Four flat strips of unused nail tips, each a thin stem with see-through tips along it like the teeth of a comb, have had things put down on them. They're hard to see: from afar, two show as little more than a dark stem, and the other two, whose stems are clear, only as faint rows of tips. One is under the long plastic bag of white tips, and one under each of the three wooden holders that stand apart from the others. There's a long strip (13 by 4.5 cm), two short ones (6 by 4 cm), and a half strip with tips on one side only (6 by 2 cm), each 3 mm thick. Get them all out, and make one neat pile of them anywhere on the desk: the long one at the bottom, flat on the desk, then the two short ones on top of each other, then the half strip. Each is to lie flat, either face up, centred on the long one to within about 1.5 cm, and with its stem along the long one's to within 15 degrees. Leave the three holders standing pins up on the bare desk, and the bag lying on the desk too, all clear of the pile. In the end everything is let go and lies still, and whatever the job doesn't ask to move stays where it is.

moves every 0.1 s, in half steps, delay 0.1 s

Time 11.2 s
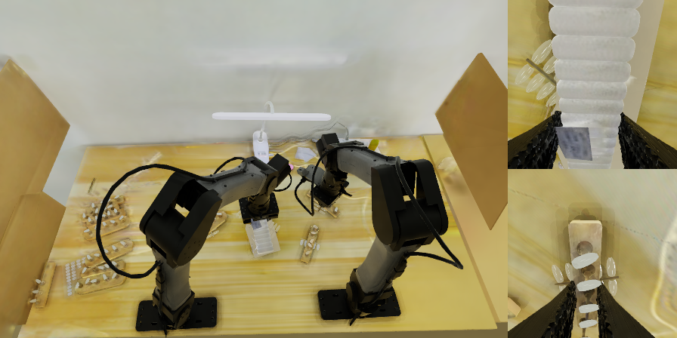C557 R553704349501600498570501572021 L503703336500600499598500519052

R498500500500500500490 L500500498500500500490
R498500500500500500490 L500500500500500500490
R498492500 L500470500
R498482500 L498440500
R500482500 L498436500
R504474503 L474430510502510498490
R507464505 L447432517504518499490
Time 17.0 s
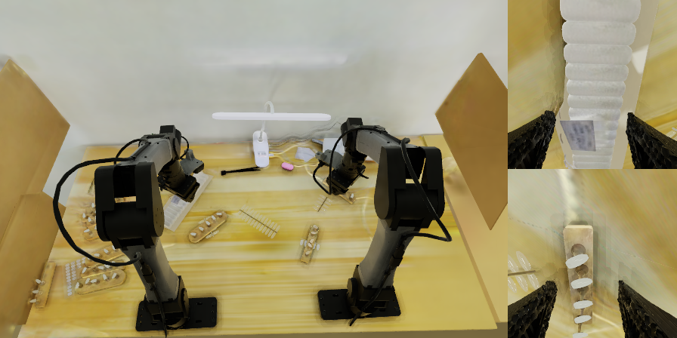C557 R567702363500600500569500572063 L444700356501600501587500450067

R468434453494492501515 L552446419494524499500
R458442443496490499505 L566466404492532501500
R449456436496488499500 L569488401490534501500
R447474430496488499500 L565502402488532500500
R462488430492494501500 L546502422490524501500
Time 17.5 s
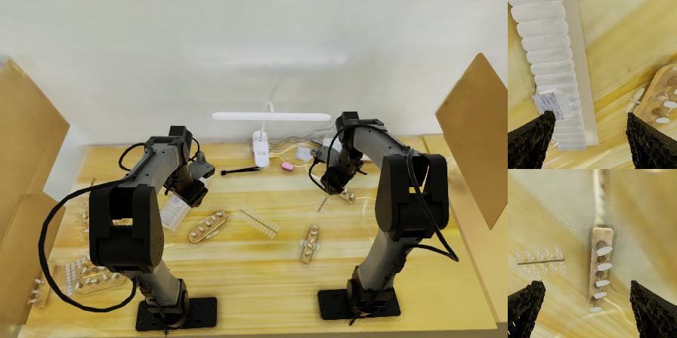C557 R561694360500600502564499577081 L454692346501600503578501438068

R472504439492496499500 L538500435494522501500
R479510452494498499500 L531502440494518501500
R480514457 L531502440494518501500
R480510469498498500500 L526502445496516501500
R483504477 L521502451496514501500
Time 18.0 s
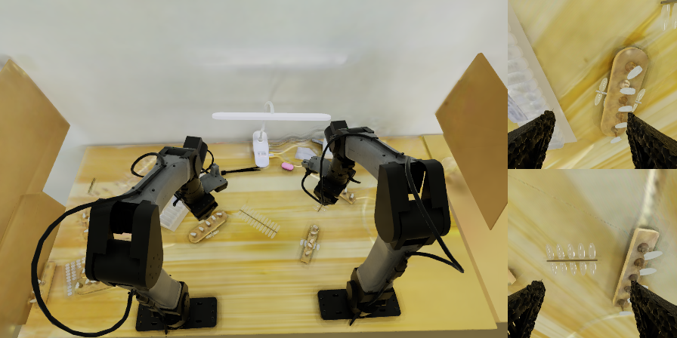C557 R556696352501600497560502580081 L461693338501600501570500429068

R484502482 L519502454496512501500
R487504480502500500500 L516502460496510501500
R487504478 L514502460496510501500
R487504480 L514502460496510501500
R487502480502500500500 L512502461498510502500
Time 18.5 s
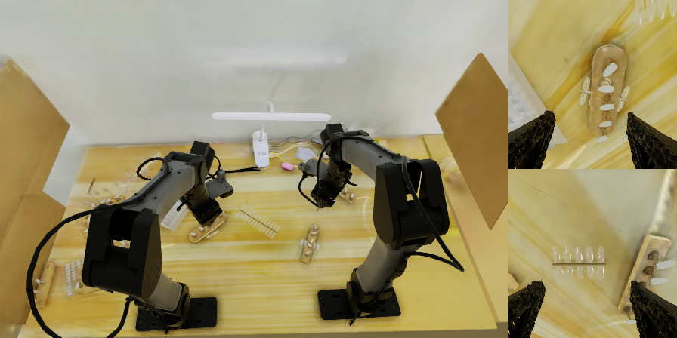C557 R555698351501600497559502581081 L464693334501600500566500425068

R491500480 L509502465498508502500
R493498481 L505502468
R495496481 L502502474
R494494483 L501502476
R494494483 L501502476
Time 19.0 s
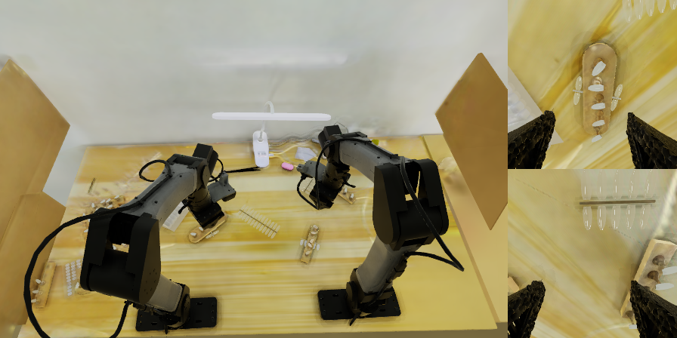C557 R554699351501600497558502581081 L465693333501600500564500423068

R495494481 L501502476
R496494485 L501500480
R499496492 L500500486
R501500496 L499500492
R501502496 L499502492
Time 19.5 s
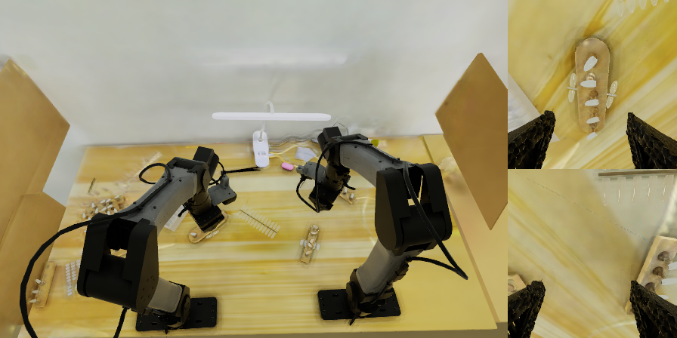C557 R553698349501600498559501581081 L465693331501600501563500422068

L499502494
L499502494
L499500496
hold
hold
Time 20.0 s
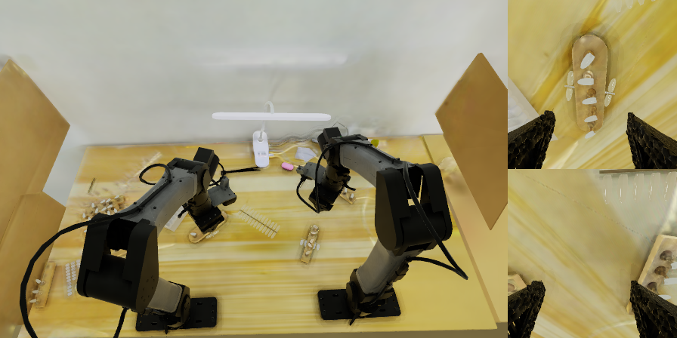C557 R553698349501600498559501581081 L465693330500600500563500422068

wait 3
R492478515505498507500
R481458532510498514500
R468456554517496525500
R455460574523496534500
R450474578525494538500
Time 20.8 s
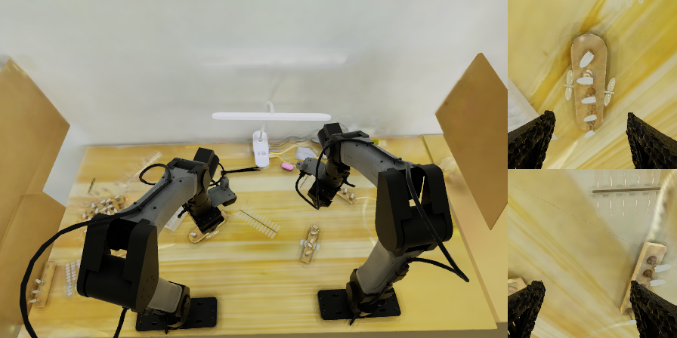C557 R551695352496600502559500581081 L465693330500600499563499422068

R454484580525494538500
R458488581525494534500
R468492568520494527500
R473506561517494523500
R478514553513494520500
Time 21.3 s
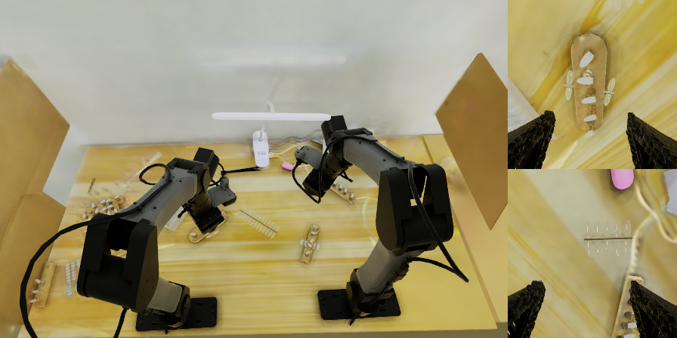C557 R545693361480597513559501581081 L465693330500600499563499422068

R480518552512494518500
R483520546510494516500
R486520540510494514500
R488520539510494514500
R489522535508494513500
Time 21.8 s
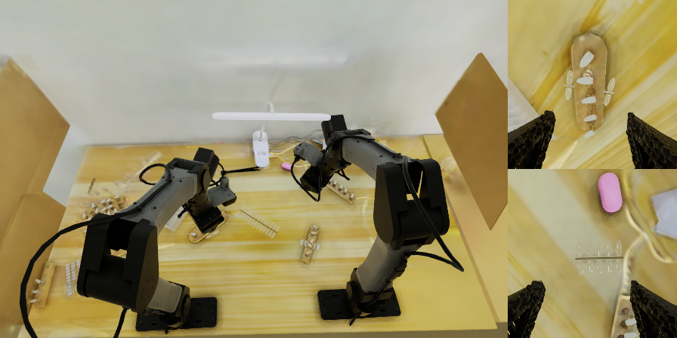C557 R542695366474595518558501581081 L465693330500600499563499422068

R490526531506494513500
R491526523505494511500
R493522517503496508500
R496520514501496508500
R496518512501496508500
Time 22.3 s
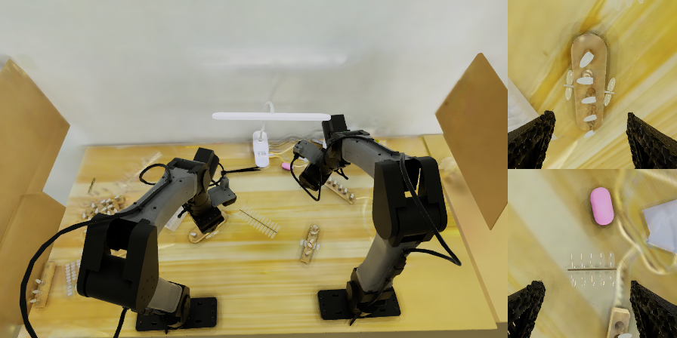C557 R541696369471593521558500582081 L465693330500600499563499422068

R497518510499496506500
R497520510499496506500
R497516508499496504500
R499508506
R499500506
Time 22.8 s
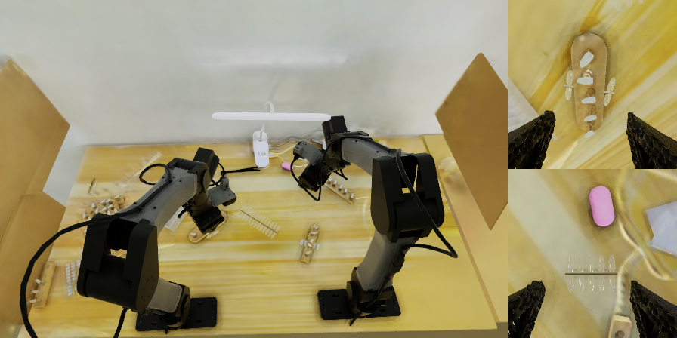C557 R541698370468593520557502582081 L465693330500600499563499422068

hold
hold
hold
hold
R500510502 L502516502500498498489
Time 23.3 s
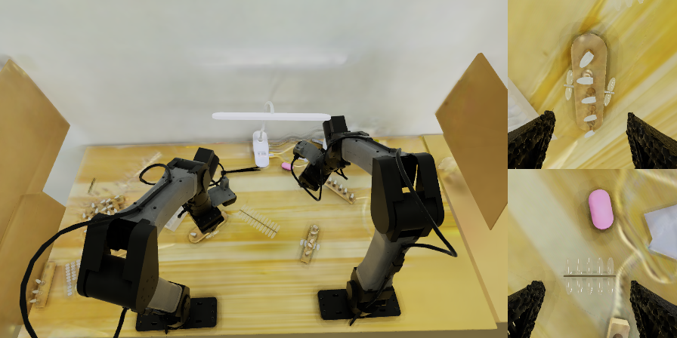C557 R541698370467592520556501583081 L465693330500600499563499422068

R502520502 L501530504500496498489
R502526502 L503540507500494498494
R502524500 L503544507
R502520500 L503542508
R502516500 L503540508
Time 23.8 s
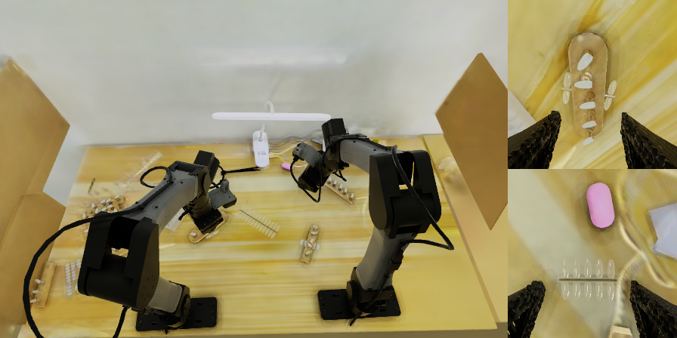C557 R541701371468592520556502583081 L465696329500600500563499422057

R502516500 L503538508
R501518496 L503538507
R501518496 L501538506
R501518496 L501538504
R500514498 L501532504
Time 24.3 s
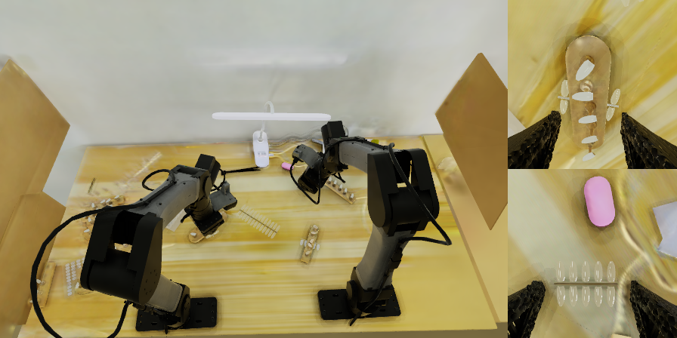C557 R541704371468592521556501583081 L465700330500600500563500422057

R500508498 L501526504
R501506496 L501520504
R501504496 L502520502
R501504494 L502520500
R501504494 L500520500
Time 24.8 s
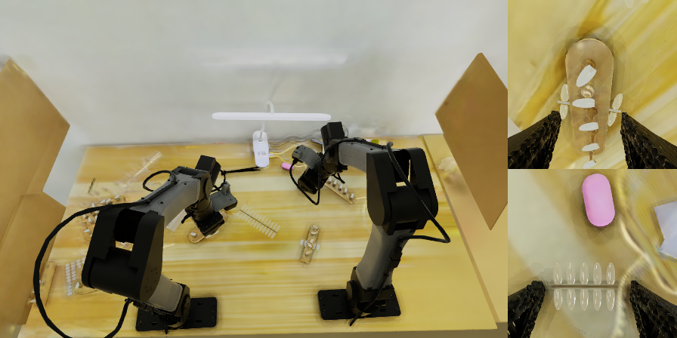C557 R541705371467592521556501583081 L466701330501600501563500422057

R501504494 L500516500
R501502496 L500508500
R501502494
R501502494
R501502494
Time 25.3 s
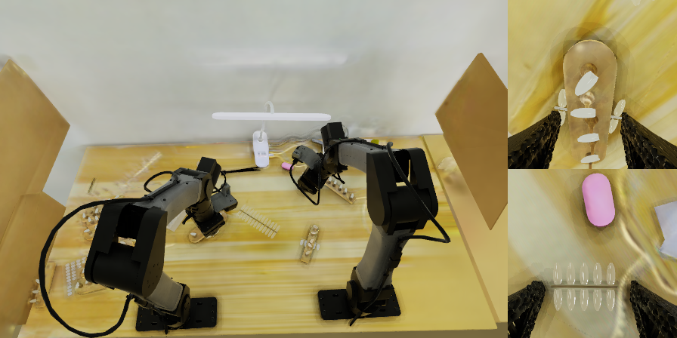C557 R541705371467592521556501583081 L466704330500600500564500423057

R501504494
R501502494498500500467 L498500500498500502467
R501502494498500500467 L500500500498500502467
R501502492496500499482 L500500500498500500483
R501502492496500499490 L500500498498500500490
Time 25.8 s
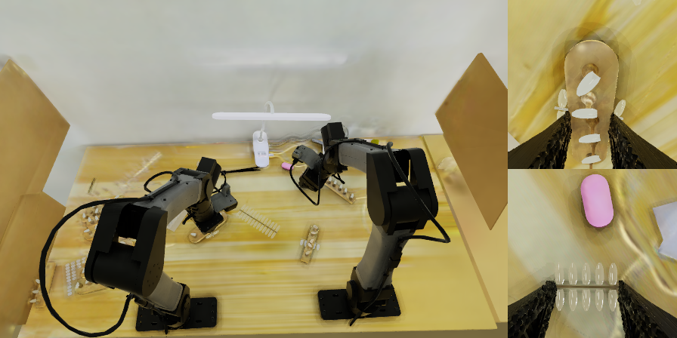C557 R541705372467592522556500583059 L466704330500600500564500423036

R501502492496500499490 L500500500498500500490
R501502492496500499490 L500500500498500500490
R501472494 L500492500
R499442496 L500486500
R499438496 L500484500
R488426488502516500490 L498474498
R473416492508530501490 L498462498
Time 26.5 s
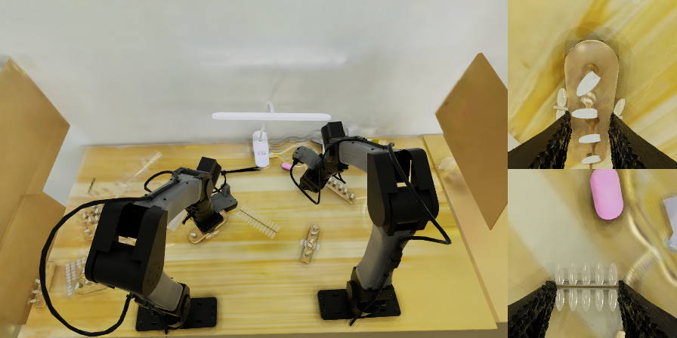C557 R541704369468593517556504583059 L465703330500600499564499423035

R462422486510546499490 L487458490
R453442473508556499490 L477456480
R458468468504564499490 L466460471
R463474476507568497490 L463468462504504499490
R463468493514572498490 L461482450502508500490
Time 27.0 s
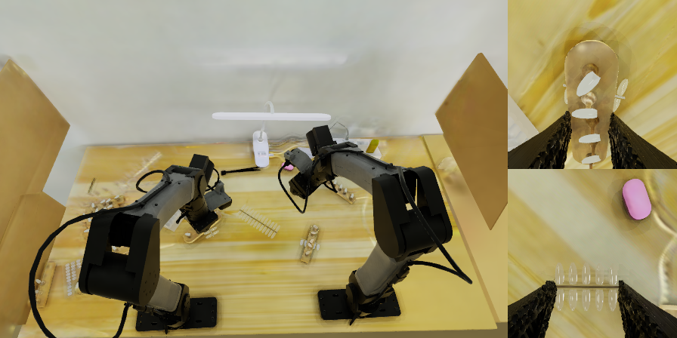C557 R532697359474594520573505568059 L461699329500600499567499426035

R462462501518574499490 L462490444498510500490
R462460501520574501490 L461492448500510500490
R461460503522576501490 L462490452500510500490
R464462499522576501490 L462492452500512500490
R462462497522576501490 L463492450500512500490
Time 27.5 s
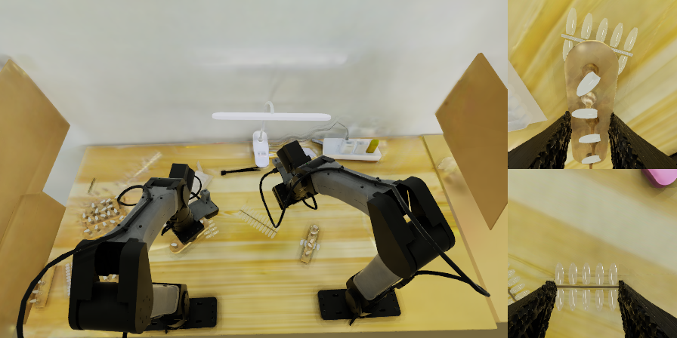C557 R523697350487596526592502540059 L453698321500600499569499427035

R465462493520578501490 L463494450500512500490
R465464489518578501490 L465494448500514500490
R465462491518578501490 L465498450500514500490
R461466492518578501490 L467502451500514500490
R463470489516576498490 L472510456500514500490
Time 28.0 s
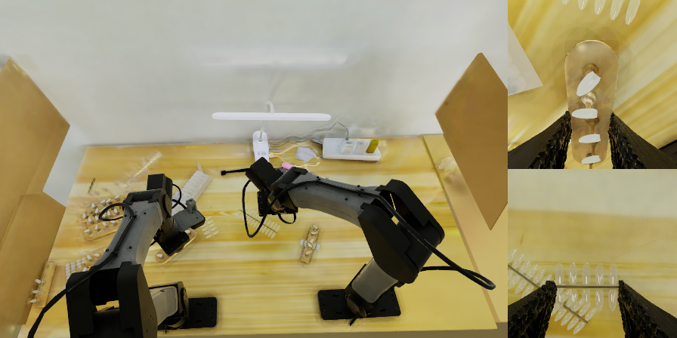C557 R513696343500595532600499504059 L445698313500600500569500428035

R464474483514576498490 L479516461500514500490
R466480481514574498490 L488518472500514500490
R470486482515572496490 L492518487502514500490
R485486492515556496490 L496510499506512501490
R494494501515548496490 L497508506508510503490
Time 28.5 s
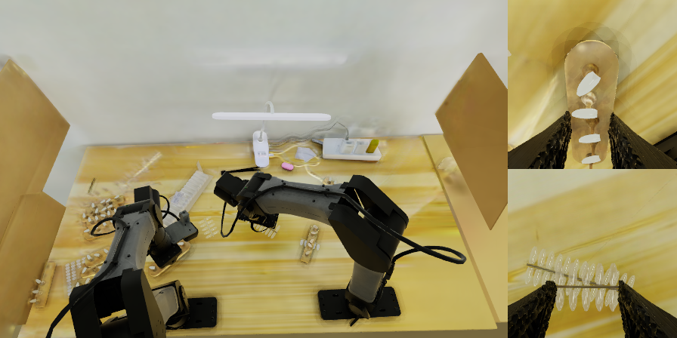C557 R504697336513594530595497468059 L441701307501600496568496427035

R499498506515540496490 L499508506508510503490
R495502509515534496490 L499508504506508503490
R491500509515526496490 L499506504506508501490
R490492511515520496490 L497504506506508501490
R494490515515514496490 L499506504506508501490
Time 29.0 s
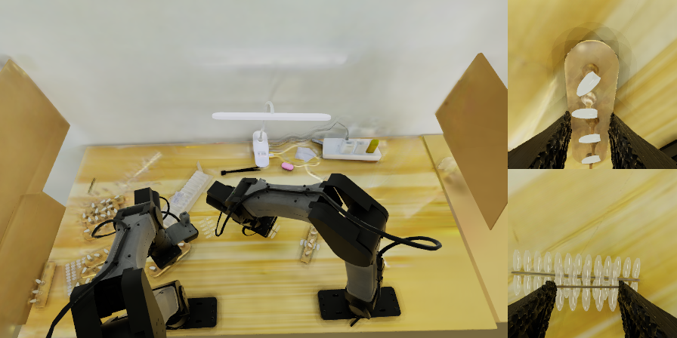C557 R503701334520594527586496450059 L441703307501600497567497426035

R495490520515510496490 L500506502504508503490
R497494520515506496490 L500506502504506501490
R495498520515504496490 L500506502504506501490
R495496520515504496490 L500506502504506501490
R495494520514502498490 L500506502504506501490
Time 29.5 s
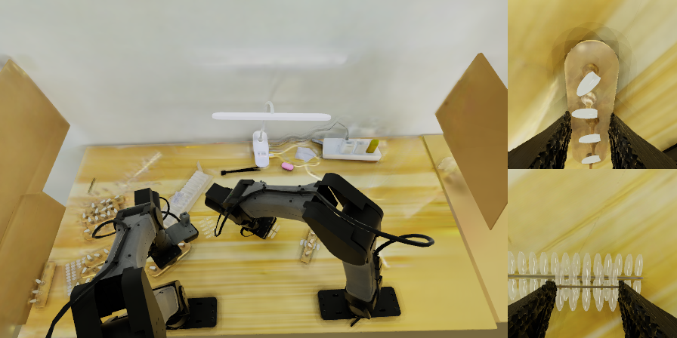C557 R503703333522594526584496446059 L441703307501600498567498426035

R495492520514502498490 L500504502504508501490
R495490520514502498490 L500502502504506501490
R497490518515502496490 L500502502504506501490
R497490518515502496490 L500502500504506501490
R498490516512502498490 L500500502504506501490
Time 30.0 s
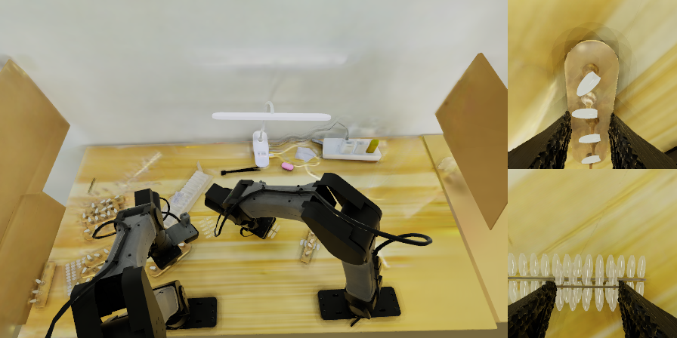C557 R503703334522594528584496446059 L441704307501600498566498425035

R496492514510502499490
R496494512506502499490 L499496504
R495494507 L499498504
R493496503
R494494501
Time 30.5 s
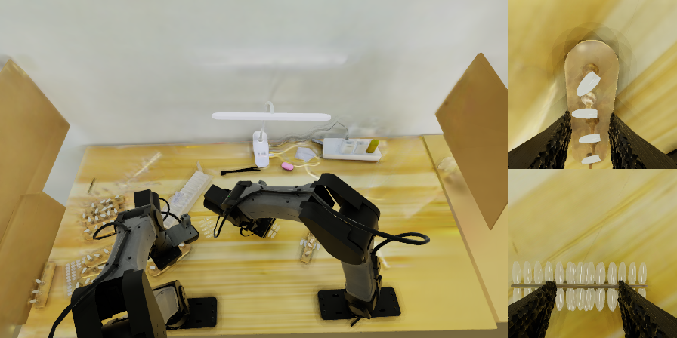C557 R503703336524592532583497445059 L441704307501600500564499423035

R496496499
hold
hold
hold
hold
R503472496498500500518 L502476500498500500540
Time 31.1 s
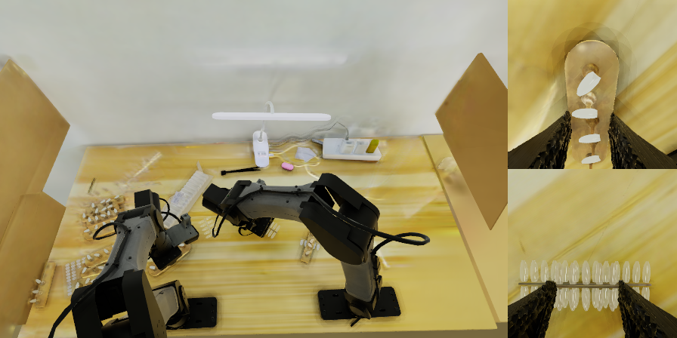C557 R502702336523592532583498445059 L441704307501600500564499423035

R505446497498500500518 L502450500498500500540
R531440484491494505513 L516436514498502500534
R561444470484490510500 L530430529500504500510
R579454457478486511500 L542440528496504499505
R594474451472484510500 L552460530492502499500
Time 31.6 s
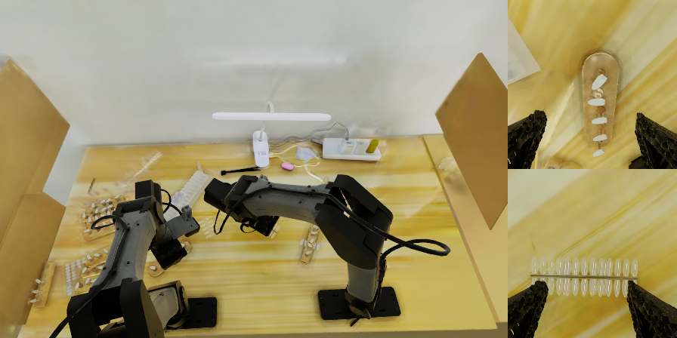C557 R505695335519593532584501446076 L443696312500600503561503421083

R591494446468482510500 L558478535490502499500
R587504442468478512500 L559490541490502499500
R583504441468478514500 L560492549494500499500
R579502443467476516500 L558490557498498500500
R572502446469476516500 L556490561500498500500
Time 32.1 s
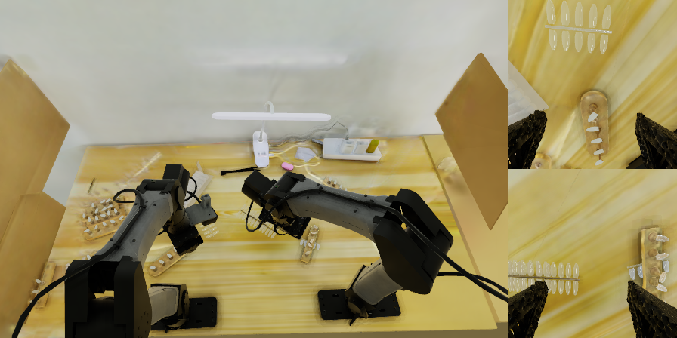C557 R522692328512597519587499450076 L453694319500600499554499416083

R551504453474478512500 L543490551
R541506453476478511500 L534500543504496501500
R537510457478480509500 L529508537504498501500
R539510457480482509500 L527512534
R534508458482484510500 L523510534
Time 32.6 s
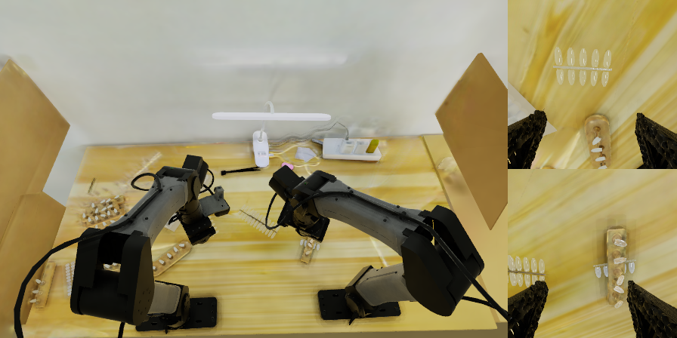C557 R532692324506599508590498457076 L460695324500600497552498415083

R525506463484486510500 L521506533504498499500
R521506467485488508500 L519502533
R521506469487488508500 L520502531504500499500
R521506467487490508500 L522502529
R521506467489490508500 L522504527
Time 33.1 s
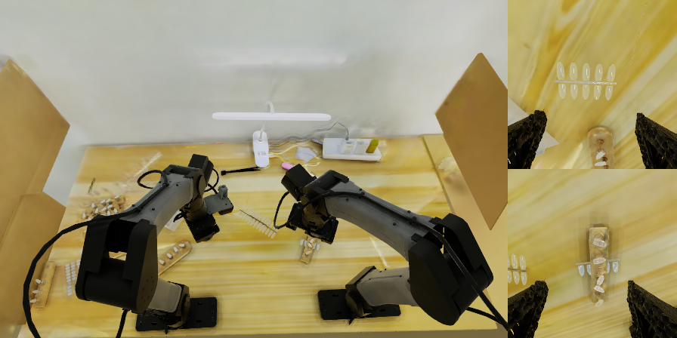C557 R537693321504600503592497460076 L462697327500600497552498414083

R517506468489490508500 L520502527
R510506471491492509500 L517500525
R506506475491492507500 L515496522
R503506476493494507500 L514496518
R503504476493494507500 L514496518
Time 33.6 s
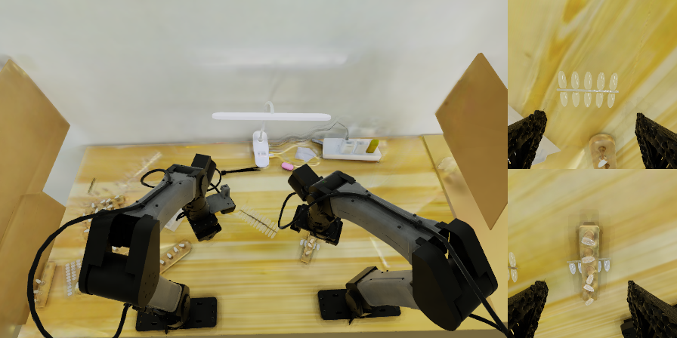C557 R539693320503600501593497462076 L463698328500600498551498414083

R503504478493496507500 L514496516
R503504482495496505500 L510496514
R499502490 L507498507
R499502494 L504498503
hold
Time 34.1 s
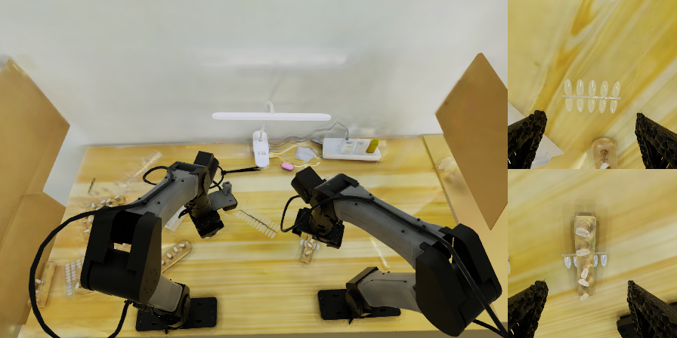C557 R540693317500600498593499464076 L465698330500600499552499415083

hold
hold
hold
R500516502500502500467 L500512498500502500500
R500530502500504500467 L502522498
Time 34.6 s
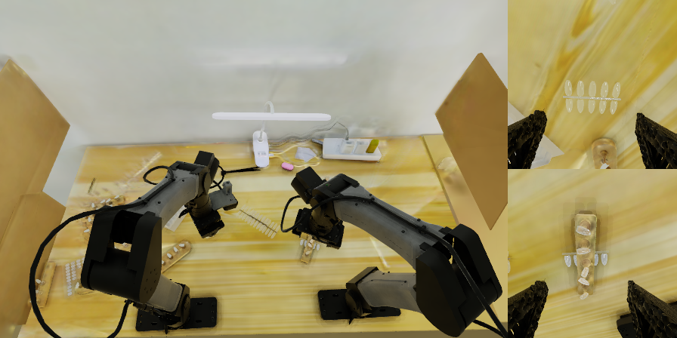C557 R540693317500600497594499465068 L465698331500600499552499415083

R497538506502506500482 L502528498
R490534515504506503500 L501530494
R487532520506506503500 L498530488
R487528522506506503500 L496528485
R487528518506506503500 L496528483
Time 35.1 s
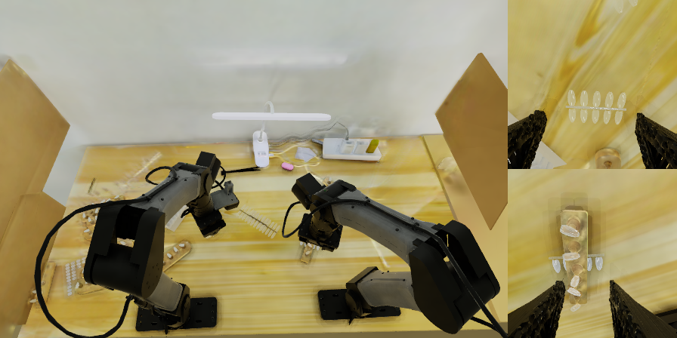C557 R541699315501600495594497465044 L466700332501600501552500415083

R487526518506506503500 L496528483
R490526517504506503500 L496528483
R488524516504506503500 L496528483
R490520517504506503500 L496524483
R490514515504506503500 L496520483
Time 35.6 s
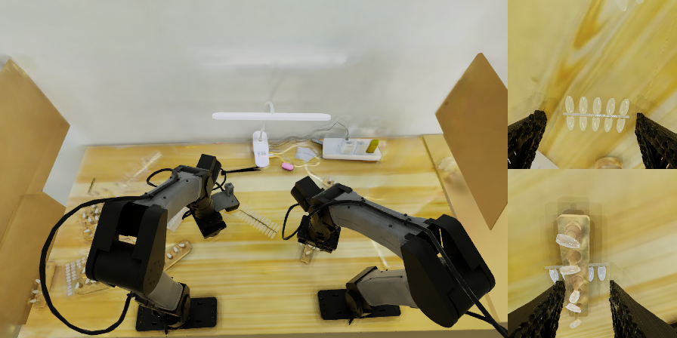C557 R541702315501600496593498465044 L466703332501600501552501415083

R490510515504506503500 L496516483
R492508513504506501500 L495516481
R492508511504506501500 L495514481495502503500
R492508511504506501500 L495514481493502503500
R495508509 L494512485
